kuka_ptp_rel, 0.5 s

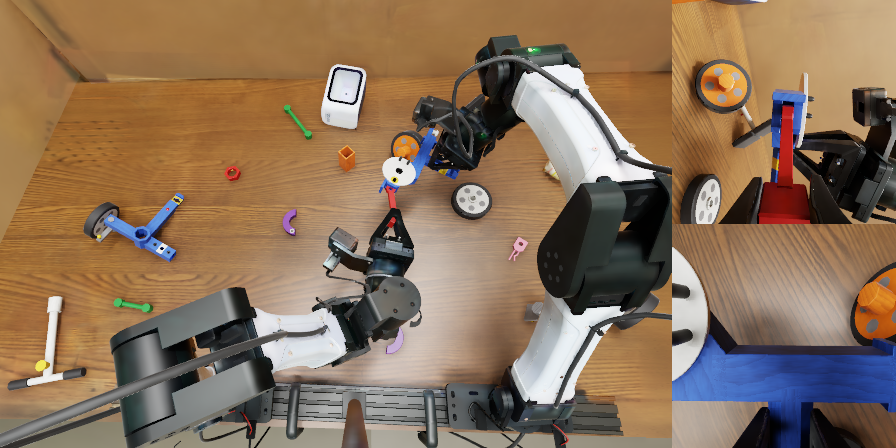R joints 5 120 107 -73 -25 -58, 417 -143 153, 4 41 -91, 91 -40 -14, 20. L joints -66 104 37 53 -56 -96, 290 -57 169, 98 -15 -14, 12 -12 99, 20. Camera 42 6 748, 38 5 -92, 2 -100 -5

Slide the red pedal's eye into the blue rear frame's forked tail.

R: PTP_REL {A1 -0.08, A2 -0.03, A3 0.13, A4 -0.22, A5 0.00, A6 -0.09}
R: GRIP(0.0)
L: PTP_REL {A1 0.82, A2 1.22, A3 1.35, A4 0.12, A5 0.79, A6 0.43}
L: GRIP(1.0)
